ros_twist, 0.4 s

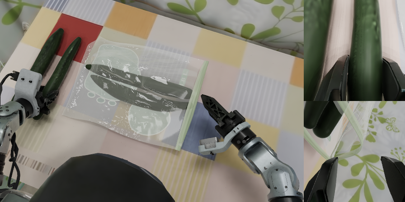R 347 -55 108, 53 82 -22, -12 33 94, 48. L 250 351 16, 74 3 -67, 4 -100 0, 32. Camera 101 -15 690, 32 13 -94, 38 -92 0

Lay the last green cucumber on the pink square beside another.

right_twist: {linear: {x: 0.026, y: 0.045, z: -0.011}, angular: {x: 0.01, y: 0.00, z: 0.00}}
right_gripper: {position: 0.040}
left_twist: {linear: {x: 0.001, y: 0.000, z: 0.001}, angular: {x: 0.01, y: -0.01, z: 0.00}}
left_gripper: {position: 0.045}
